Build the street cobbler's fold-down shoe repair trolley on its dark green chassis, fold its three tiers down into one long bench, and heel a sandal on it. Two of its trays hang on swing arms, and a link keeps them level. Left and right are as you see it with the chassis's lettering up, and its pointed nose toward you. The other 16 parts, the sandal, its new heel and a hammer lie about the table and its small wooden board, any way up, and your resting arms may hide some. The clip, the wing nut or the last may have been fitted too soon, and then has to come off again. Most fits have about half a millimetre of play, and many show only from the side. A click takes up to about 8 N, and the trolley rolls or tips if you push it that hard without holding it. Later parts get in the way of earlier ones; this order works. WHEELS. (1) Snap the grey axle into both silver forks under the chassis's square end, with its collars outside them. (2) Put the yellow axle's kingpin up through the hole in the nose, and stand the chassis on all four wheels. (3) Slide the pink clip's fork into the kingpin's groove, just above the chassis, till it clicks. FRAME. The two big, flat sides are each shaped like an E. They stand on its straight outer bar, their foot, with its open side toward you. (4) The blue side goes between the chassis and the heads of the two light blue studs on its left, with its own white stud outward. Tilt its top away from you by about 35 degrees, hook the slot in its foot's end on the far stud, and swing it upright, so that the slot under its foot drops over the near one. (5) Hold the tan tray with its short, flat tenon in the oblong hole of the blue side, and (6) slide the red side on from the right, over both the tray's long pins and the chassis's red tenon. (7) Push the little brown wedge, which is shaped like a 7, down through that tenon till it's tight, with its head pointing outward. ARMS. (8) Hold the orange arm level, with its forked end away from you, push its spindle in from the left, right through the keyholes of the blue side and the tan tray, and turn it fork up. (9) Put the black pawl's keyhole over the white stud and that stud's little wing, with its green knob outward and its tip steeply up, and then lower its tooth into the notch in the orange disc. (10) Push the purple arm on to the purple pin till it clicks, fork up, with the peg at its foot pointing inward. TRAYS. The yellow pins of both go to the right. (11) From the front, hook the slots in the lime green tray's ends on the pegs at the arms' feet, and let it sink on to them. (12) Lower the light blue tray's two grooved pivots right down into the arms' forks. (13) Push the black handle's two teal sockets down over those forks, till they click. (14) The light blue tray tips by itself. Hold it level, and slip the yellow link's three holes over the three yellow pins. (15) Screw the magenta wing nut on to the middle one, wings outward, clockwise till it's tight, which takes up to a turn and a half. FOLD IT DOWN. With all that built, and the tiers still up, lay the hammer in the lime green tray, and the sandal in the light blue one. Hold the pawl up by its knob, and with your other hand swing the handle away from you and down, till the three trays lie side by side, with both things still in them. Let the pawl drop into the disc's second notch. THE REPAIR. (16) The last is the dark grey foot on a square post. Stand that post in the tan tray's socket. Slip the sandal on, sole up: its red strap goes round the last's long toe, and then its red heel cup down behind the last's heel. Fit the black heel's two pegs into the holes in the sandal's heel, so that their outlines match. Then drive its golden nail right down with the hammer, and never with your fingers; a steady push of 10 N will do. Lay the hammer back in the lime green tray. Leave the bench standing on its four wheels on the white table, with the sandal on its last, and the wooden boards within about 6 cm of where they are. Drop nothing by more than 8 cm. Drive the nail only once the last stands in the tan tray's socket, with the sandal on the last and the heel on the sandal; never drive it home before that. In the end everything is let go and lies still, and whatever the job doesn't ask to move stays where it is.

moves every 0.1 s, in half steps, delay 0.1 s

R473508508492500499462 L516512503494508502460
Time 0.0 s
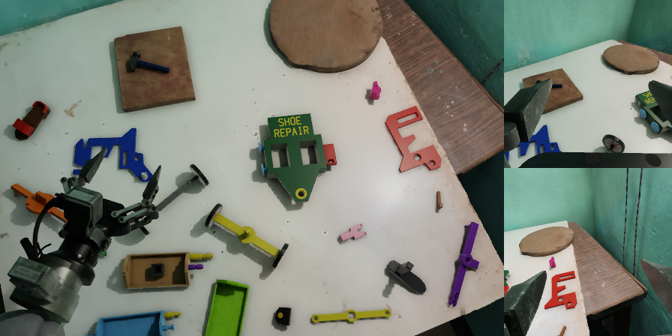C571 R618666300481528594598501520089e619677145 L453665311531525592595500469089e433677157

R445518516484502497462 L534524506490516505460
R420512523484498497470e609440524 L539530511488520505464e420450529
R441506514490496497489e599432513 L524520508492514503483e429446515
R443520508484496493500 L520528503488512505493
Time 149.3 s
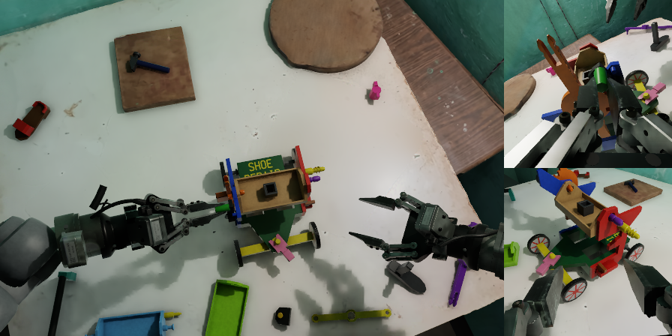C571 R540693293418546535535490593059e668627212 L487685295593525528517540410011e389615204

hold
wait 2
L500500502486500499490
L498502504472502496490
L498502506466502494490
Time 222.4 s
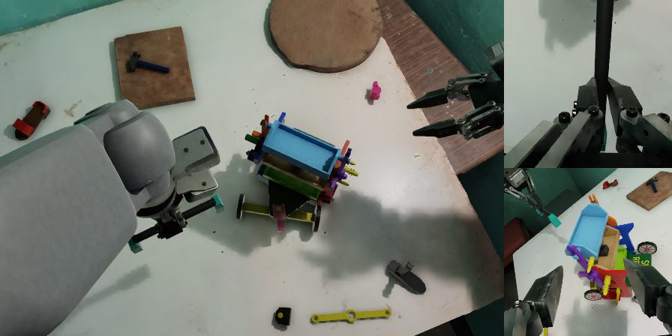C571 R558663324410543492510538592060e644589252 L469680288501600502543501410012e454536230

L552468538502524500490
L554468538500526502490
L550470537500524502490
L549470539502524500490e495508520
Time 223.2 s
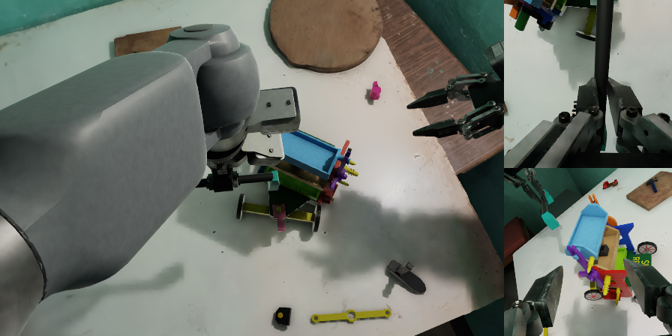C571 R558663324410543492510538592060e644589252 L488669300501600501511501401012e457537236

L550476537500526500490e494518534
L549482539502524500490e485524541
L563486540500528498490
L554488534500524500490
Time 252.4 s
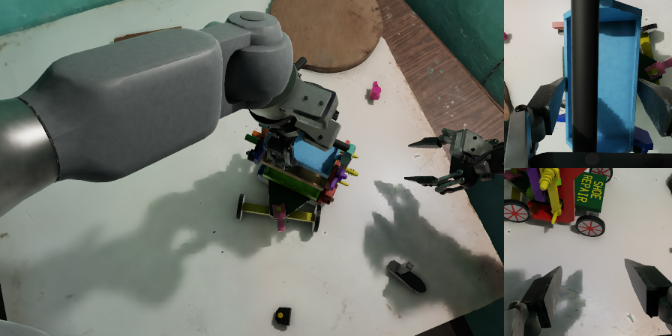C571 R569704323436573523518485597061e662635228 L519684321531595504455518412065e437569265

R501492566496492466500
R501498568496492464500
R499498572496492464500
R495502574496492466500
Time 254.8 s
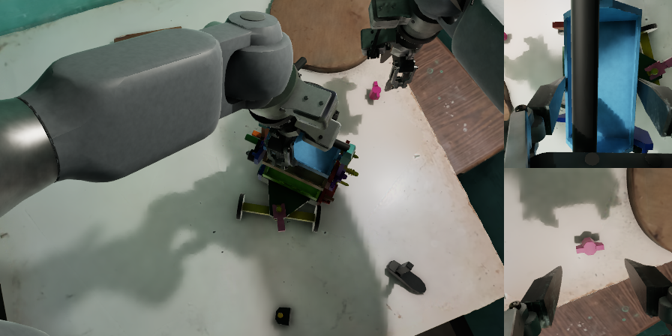C571 R564708370498600509492491599061e601619281 L519684321531595504455518412065e437569265

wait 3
R502528500500500500493
R502548502502498500493
R502552498500500500494
R500544498
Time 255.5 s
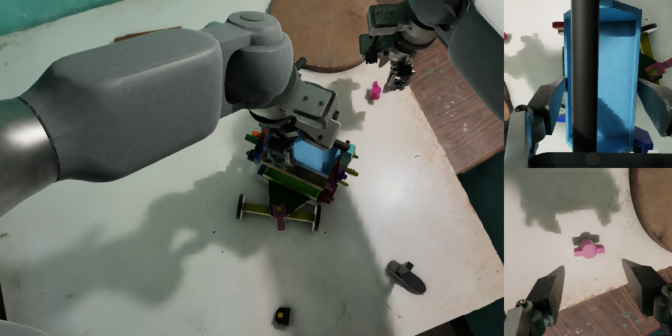C571 R565714370499599510492490599056e601622281 L519684321531595504455518412065e437569265

R500536502
R500532502
R502522502
R502518500
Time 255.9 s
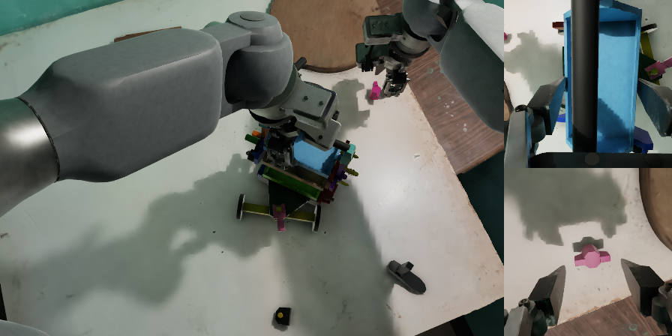C571 R564720370498600510492490599055e599625281 L519684321531595504455518412065e437569265

R502518500
R502518500
R500516502
R500516502
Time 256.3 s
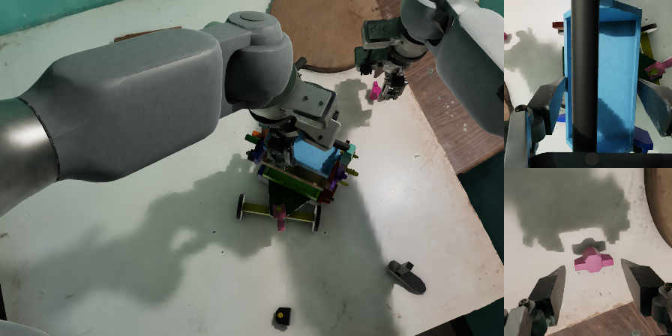C571 R565723370498600510492490599055e598627281 L519684321531595504455518412065e437569265

R500516502
R502512500
R502506500500500500460
R502502500500500500460
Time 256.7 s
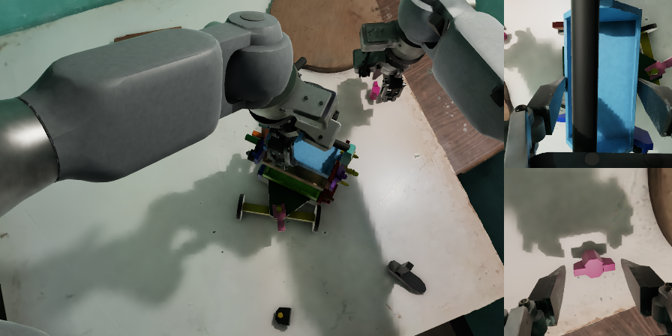C571 R564725371498600510492490599050e596628281 L519684321531595504455518412065e437569265

R502502500500500500460
R500502500500500500463
R502502500500500500463
R500500500500500500463
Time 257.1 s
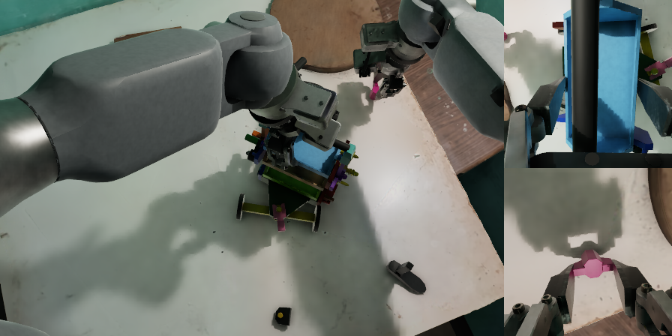C571 R565725371498600510492490599038e596628281 L519684321531595504455518412065e437569265

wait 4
R500490500
R500480500
R501460492508494503490
R501444484514490507490
R500456466521482509490
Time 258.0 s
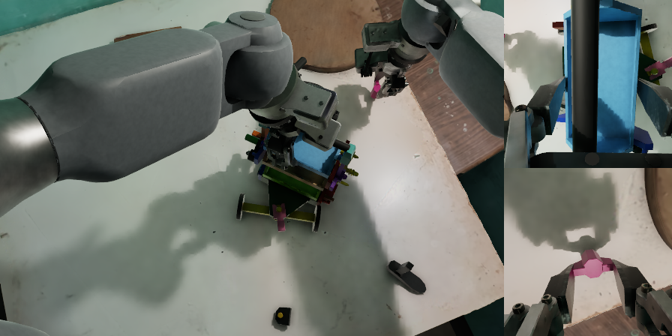C571 R564723370498599511491489599038e600626281 L519684321531595504455518412065e437569265

R497472456529476512490
R494484439529474514490
R496486438527476514490
R496488440527476512490
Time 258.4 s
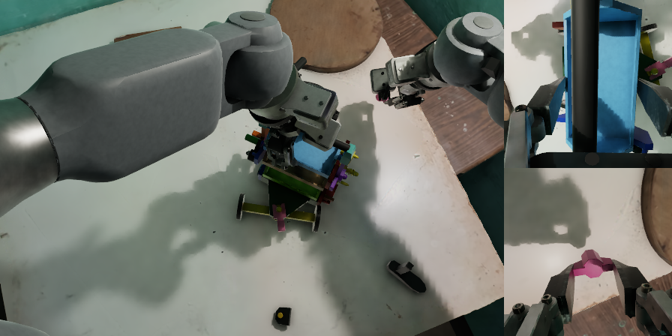C571 R566716363487594532478466591038e629623269 L519684321531595504455518412065e437569265

R494488439529474512490
R496490440529476514490
R498490440527476514490
R500490438527476512490
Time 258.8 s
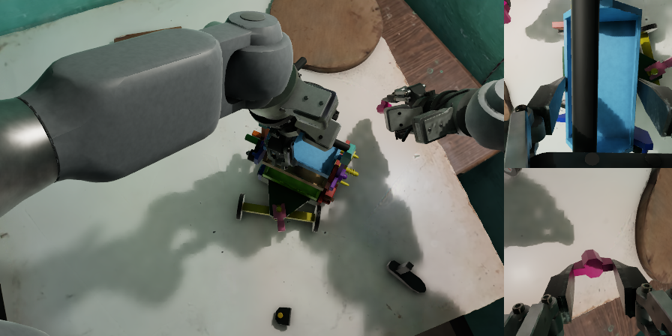C571 R565713353472583548467444576038e647625254 L519684321531595504455518412065e437569265

R500492440527478512490
R500496438525478512490e552518415
R502496438525478512490e544516419
R502492442527478514490
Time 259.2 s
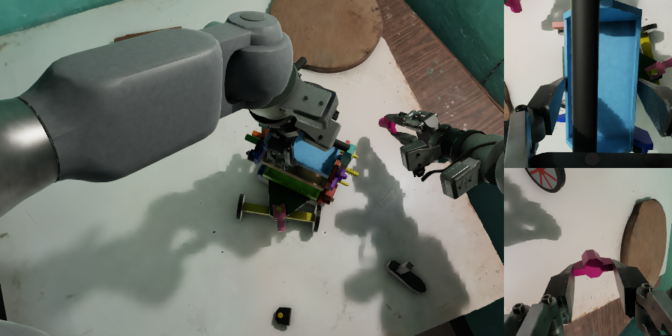C571 R565710343456568558461427556038e658627238 L519684321531595504455518412065e437569265

R504494442527478512490
R504498442525480512490
R502498442525480512490
R502498444525478512490
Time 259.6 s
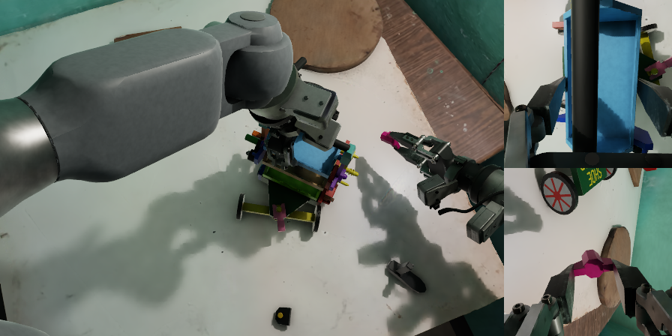C571 R565707333441550563461413531038e664628225 L519684321531595504455518412065e437569265

R502500446525478512490
R501498452527480510490
R497500454525480510490
R489498457525480512490
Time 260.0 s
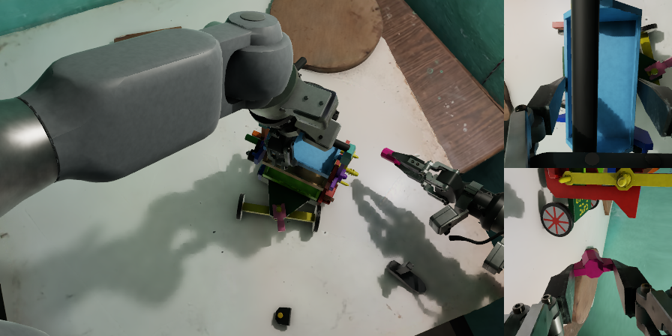C571 R563704322426530561466406505038e666629219 L519684321531595504455518412065e437569265

R485498463527480512490e494528500
R476500468525480510490e491534509
R477500478519484509490
R479496487518488507490
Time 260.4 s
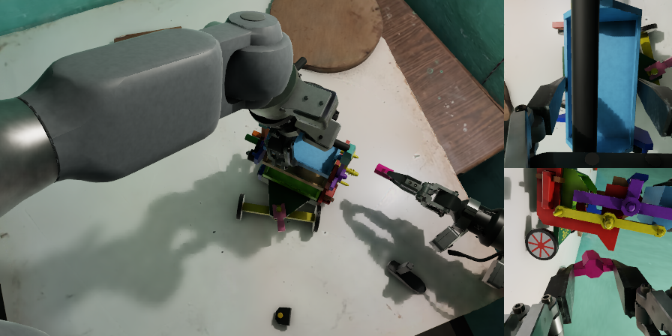C571 R559702315416513553474405482038e665633219 L519684321531595504455518412065e437569265

R490500495510494503490
R490500495506496502490
R488496493508494505490
R487498491510492505490
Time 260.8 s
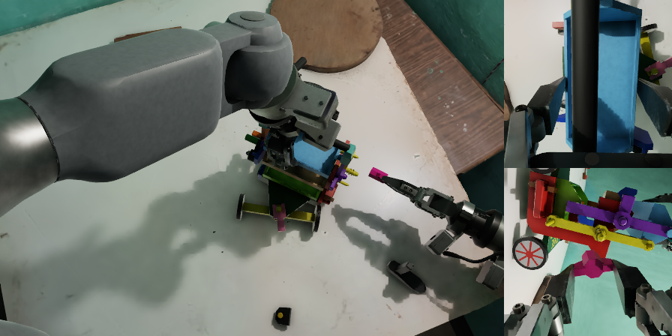C571 R556701313413506549479406473037e664636222 L519684321531595504455518412065e437569265

R488500493510494503490
R490500493508494503490
R489498491508494503490
R492500495506496502490
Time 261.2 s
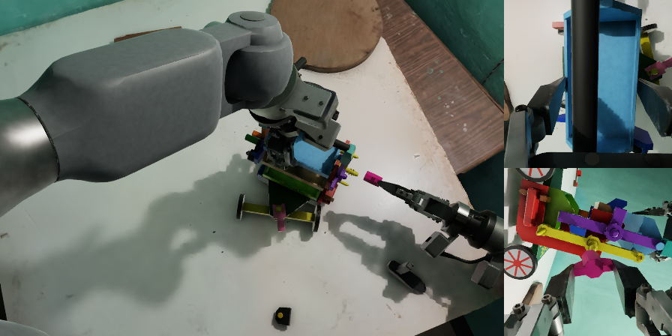C571 R553701311410501544483408466037e662638224 L519684321531595504455518412065e437569265

R496500498
hold
hold
hold
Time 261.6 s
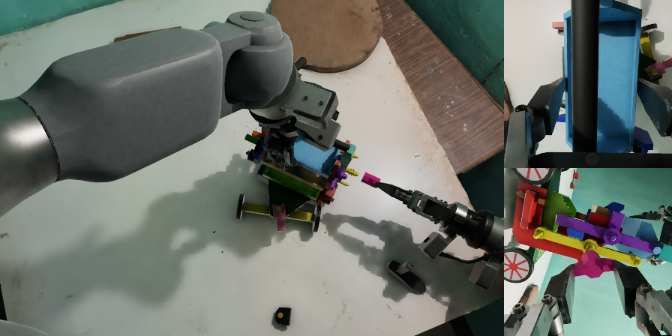C571 R553701310410499543484408464037e662639225 L519684321531595504455518412065e437569265

R496502502502498504490
R494502502503496508490
R492504503503496508490
R494504506503496508490
R494502506504498504490
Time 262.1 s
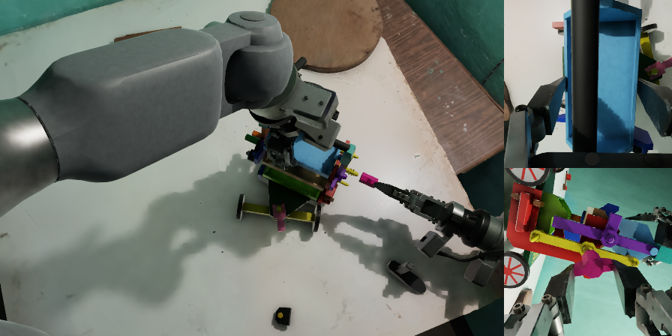C571 R552701310409494541489408462037e660642227 L519684321531595504455518412065e437569265

R494502506
R492498505
R492498505
R492496505
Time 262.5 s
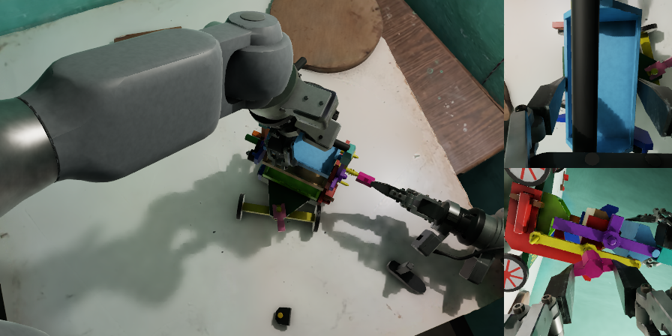C571 R550701311409492540491409461037e659643229 L519684321531595504455518412065e437569265

R494496506
R496496506
R494496506
R494496506
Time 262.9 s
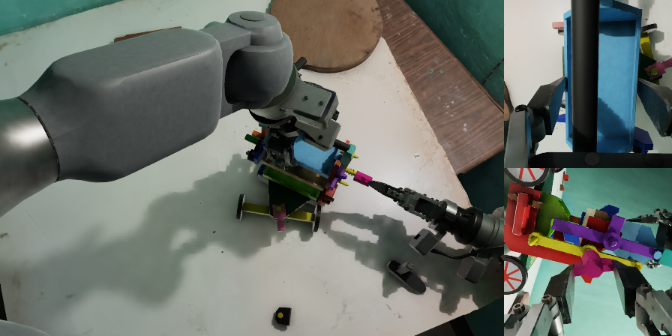C571 R549701311409492540491409460037e658644229 L519684321531595504455518412065e437569265

R494496506
R494496506
R493496508
R494496506
R494496506
R494496506
R494496506
R494496506
R494496504
R494496504
R494496506
R494496506
R494496506
R494496504
R494496504
R494496506
R498496504
R502496502
R504496502
R506494500
R504494502
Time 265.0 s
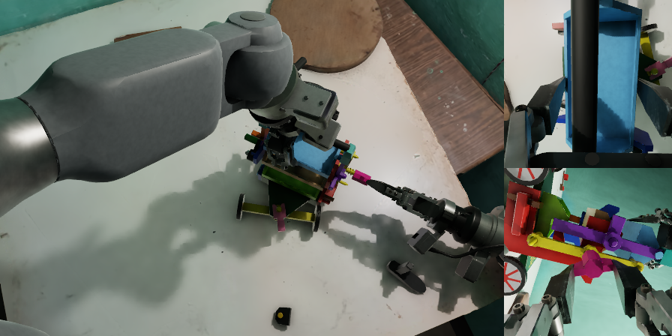C571 R549701312409492540491409461038e658644229 L519684321531595504455519412065e437569265

R498496504
R494496504
R494496506
R494496506
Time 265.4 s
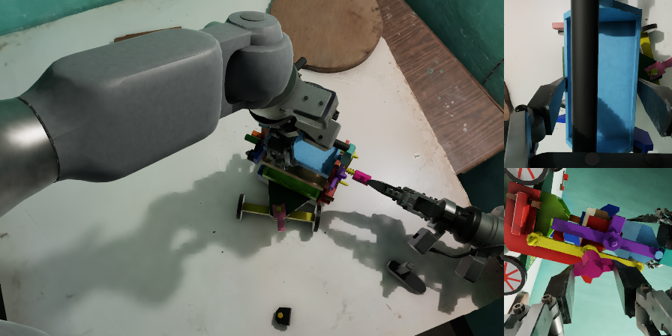C571 R549701312409492540491409461038e658644229 L520684321531595504455519412065e437569265

R494494506
R492494505
R489494507
R491494507
R491494507
R492494505
R492494505
R492494505
R492494505
R492494505
R492494505
R492494505
R492494505
R492494505
R492494505
R492494505
R494496506
R496496504500498500490
R498496502
R502496502
R504496500
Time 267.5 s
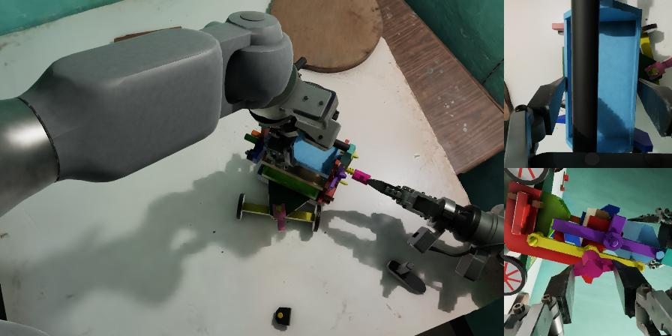C571 R549701312408492539491408461037e658644230 L520684321531595504455519412065e437569265

R506496498
R502496500
R498498504
R494498504
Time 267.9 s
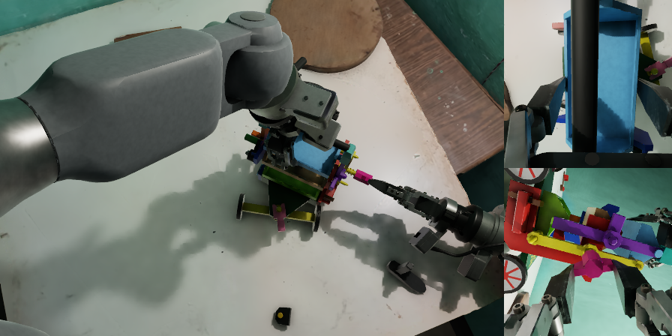C571 R549701312408492539491409461037e658644230 L520684321531595504455519412065e437569265

R492498503
R494496506
R494496506
R491496507
R489496507
R489496507
R490496505
R490496505
R490496505
R490496505
R490496505
R490496505
R490496505
R490496505
R490496505
R490496505
R490496505
R490496505
R494496504500500498490
R496496504
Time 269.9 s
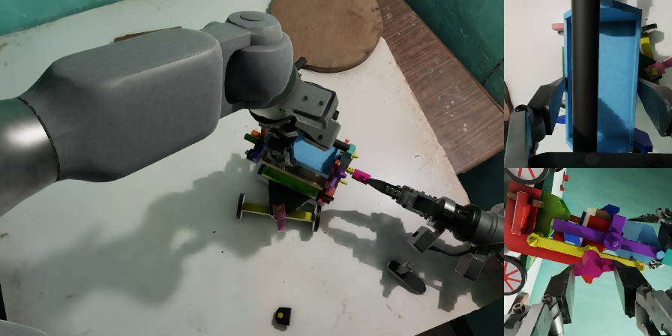C571 R548701312408492539491409461037e658644230 L519684321531595504455519412065e437569265

R498496502
R502496502
R504496500
R506496500
R502496502
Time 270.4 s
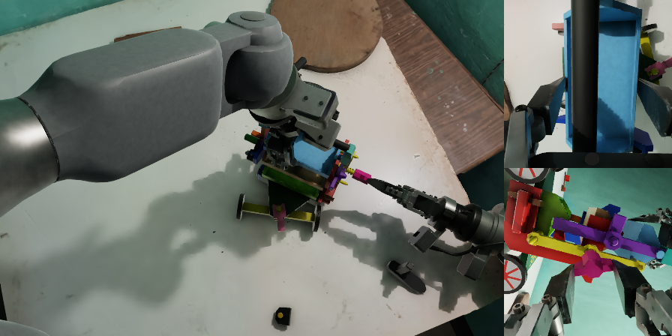C571 R549701312408493539490409461037e658644230 L520684321531595504455519412065e437569265

R498496502
R496496504
R494496504
R492498503
R492498503
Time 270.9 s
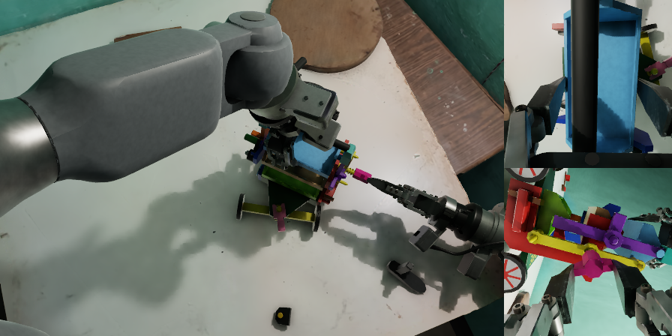C571 R549701313408493539490409461037e658643230 L519684321531595504455519412065e437569265

R490498505
R488496505
R488496505
R488498505
R488498505
R488496503
R488496503
R488496503
R488496503
R490496503
R490496503
R488496503
R488496503
R488496503
R490496503
R492496501
R494496500
R496496498498502500490
R498496496
R500496496
R502496494
R500498498
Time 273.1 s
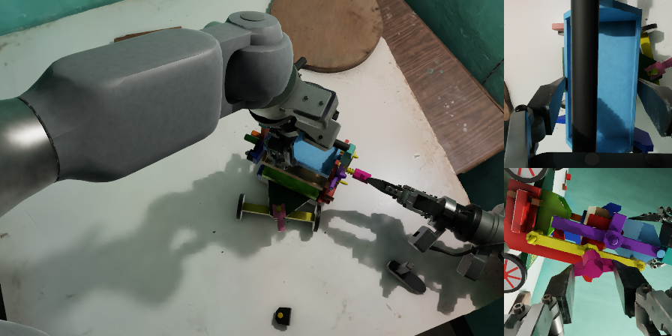C571 R549701312409494540489408461037e659643229 L519684321531595504455519412065e437569265

R498500500
R496500502
R494500504
R494500504
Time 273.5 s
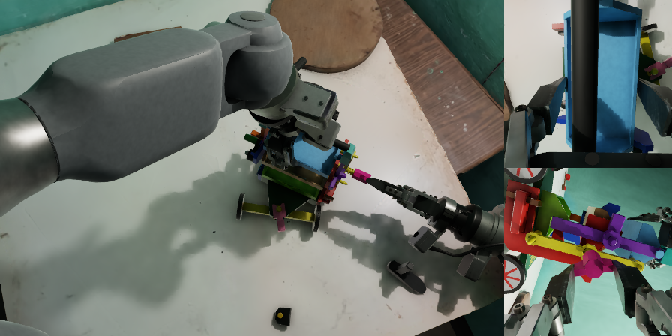C571 R548701312409494540489408461037e659643229 L519684321531595504455519412065e437569265

R492498503
R494498504
R492498503
R494498502
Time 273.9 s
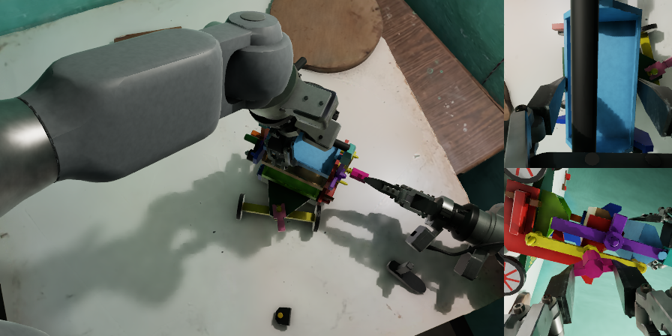C571 R547701313409494540489408462037e658644230 L520684321531595504455519412065e437569265

hold
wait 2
R500498500486500505490
R502498500469500512490
R502498498465500516490
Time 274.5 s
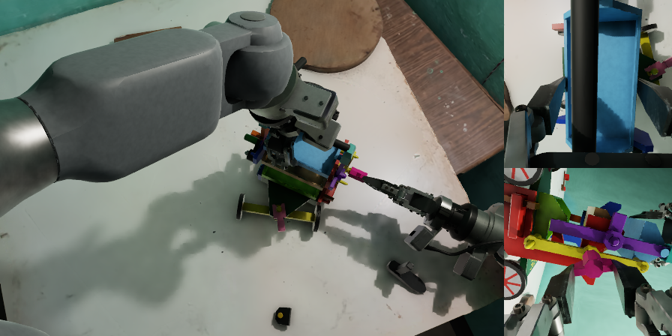C571 R547701313409494541491407466037e658644230 L520684321531595504455519412065e437569265

R502498498467500516490
R502500498467500516490
R500500498465500518490
R500500498465500518490
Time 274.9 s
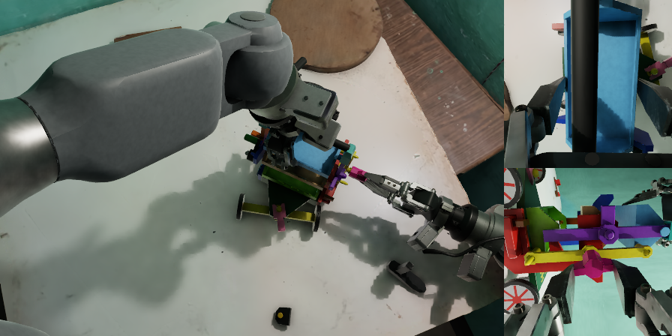C571 R547700313410494542504400494037e659643229 L520684321531595504455519412065e437569265

R500500498467500516490
R500500498467500516490e503506488
R500500498465500516490e503506488
R500498500465502518490
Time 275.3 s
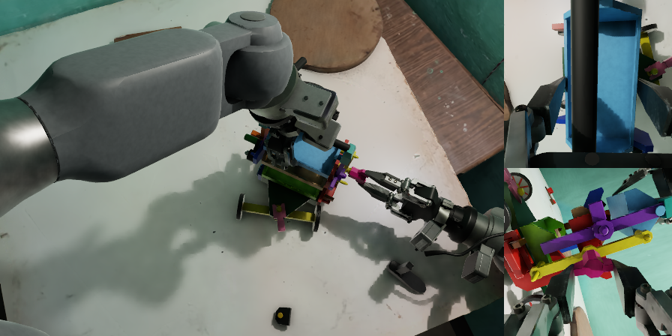C571 R547701313410494544516403519037e659644229 L520684321531595504455519412065e437569265

R500498500467500518490
R500498500467500516490
R500500500467500516490
R500498498467500516490
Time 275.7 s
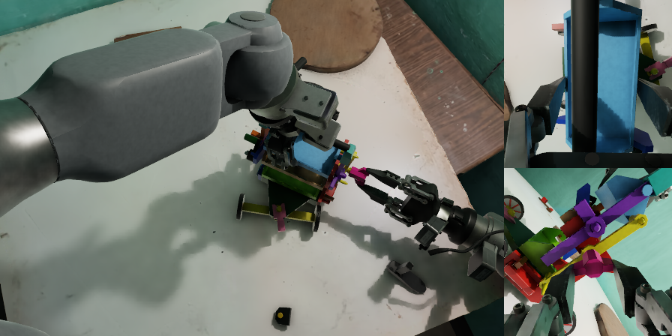C571 R547700313411494546526412540037e659644228 L520684321531595504455519412065e437569265

R500498500465500516490
R500498500467500516490
R500498500467500516490
R500500500467500516490
